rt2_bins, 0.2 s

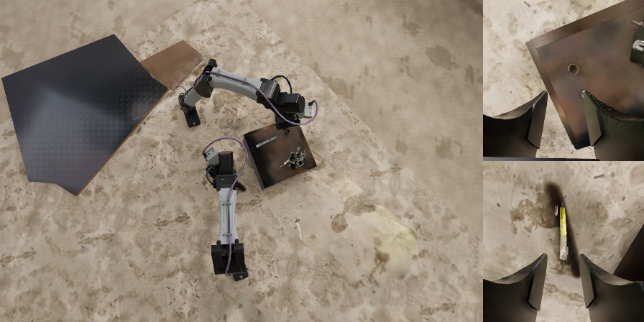R 69 -14 114, -17 45 -87, 94 34 -1, 46. L 415 104 192, 52 -21 -83, -35 -94 2, 51. Camera 106 -180 1070, 7 20 -98, 95 -32 0

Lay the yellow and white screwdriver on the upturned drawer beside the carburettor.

0 128 128 128 128 128 128 122 109 142 131 131 132 128 102
